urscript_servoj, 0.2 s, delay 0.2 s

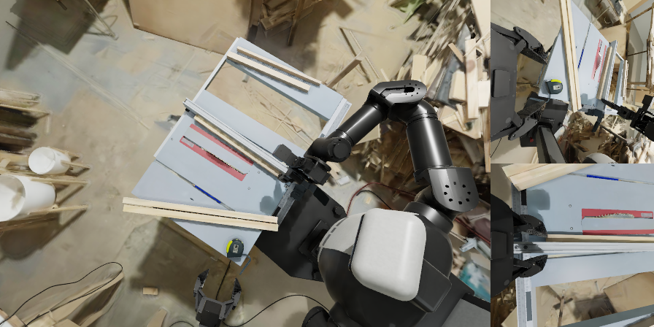R joints -76 -51 90 -132 -144 12 -82, 346 -98 48, 26 2 -97, 9 -100 1, 48. L joints 48 52 61 -138 23 40 -79, 285 343 144, 26 -59 -76, -92 -39 0, 92. Camera 389 102 1023, 10 -12 -99, -76 -65 0
servoj([-1.3205, -0.8837, 1.5636, -2.3006, -2.5153, 0.2177, -1.4367]) # right
rq_move(124) # right
servoj([0.8440, 0.9055, 1.0614, -2.4121, 0.4059, 0.7009, -1.3839]) # left
rq_move(0) # left

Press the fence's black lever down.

servoj([-1.4112, -0.9886, 1.5346, -2.4711, -2.7186, 0.2325, -1.4585]) # right
rq_move(173) # right
